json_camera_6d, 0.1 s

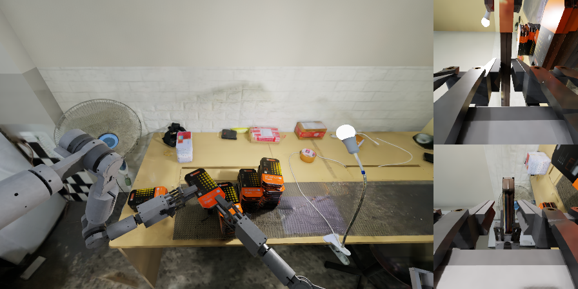R 8 215 696, -63 -51 58, 0 75 66, 33. L -93 184 739, 84 -35 41, 0 76 64, 15. Base. Camera 920, 0 -76 -65
{"right": {"position": [0.008, 0.215, 0.696], "rotation": [0.774, -0.415, 0.478, -0.004, 0.752, 0.659], "gripper": 0.033}, "left": {"position": [-0.093, 0.184, 0.739], "rotation": [0.543, 0.540, -0.643, 0.002, 0.765, 0.644], "gripper": 0.015}, "base": [0.000, 0.000, 0.000]}

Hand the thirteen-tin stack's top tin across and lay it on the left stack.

{"right": {"position": [0.013, 0.215, 0.685], "rotation": [0.772, -0.415, 0.482, -0.007, 0.753, 0.658], "gripper": 0.034}, "left": {"position": [-0.094, 0.184, 0.735], "rotation": [0.543, 0.534, -0.649, 0.004, 0.771, 0.637], "gripper": 0.000}, "base": [0.000, 0.000, 0.000]}
